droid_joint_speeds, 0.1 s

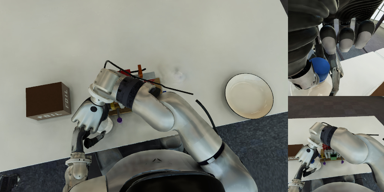R joints -110 18 111 63 -54 -58 -64, 187 165 146, 12 15 -98, 85 -53 2, 29, tips -6 -70 137, -7 -113 137, 3 -76 82, 19 -75 79, 34 -83 75. L joints 49 27 -1 -21 13 -12 7, 180 175 65, 44 -72 -54, 89 44 12, 57, tips -14 64 135, -15 134 131, 1 81 78, 15 83 79, 31 83 74. Camera 83 26 718, 28 -2 -96, -8 -100 0

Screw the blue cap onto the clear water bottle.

[0.01, 0.02, 0.01, 0.01, -0.01, 0.03, 0.00, 0.82, 0.000, 0.000, 0.000, 0.000, 0.000, 0.000, 0.000, 0.000, 0.000, 0.000, 0.000, 0.000, 0.000, 0.000, 0.000, 0.19, -0.63, -0.36, -0.36, 0.48, 0.62, 0.47, 0.50, 0.000, 0.000, 0.000, 0.000, 0.000, 0.000, 0.000, 0.000, 0.000, 0.000, 0.000, 0.000, 0.000, 0.000, 0.000]
